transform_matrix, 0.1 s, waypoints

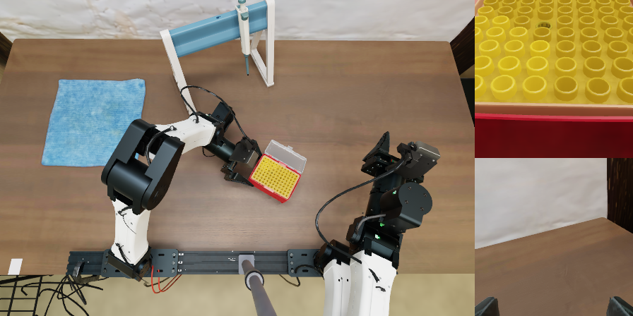R 270 -372 239, 91 -41 -10, -42 -91 -6, 57. L 248 -67 52, -45 -80 -40, -88 47 5, 81. Camera 61 -5 788, 30 -1 -95, 0 -100 1
right matrix: 0.068 -0.416 0.907 0.270 -0.093 -0.908 -0.409 -0.372 0.993 -0.057 -0.100 0.239; gripper: 0.057
left matrix: -0.144 -0.880 -0.453 0.248 -0.376 0.472 -0.797 -0.067 0.915 0.055 -0.399 0.052; gripper: 0.081

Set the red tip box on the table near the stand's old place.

right matrix: 0.140 -0.418 0.897 0.268 -0.059 -0.908 -0.414 -0.374 0.988 0.005 -0.152 0.221; gripper: 0.058
left matrix: -0.156 -0.882 -0.444 0.252 -0.322 0.470 -0.821 -0.072 0.934 0.015 -0.358 0.072; gripper: 0.040
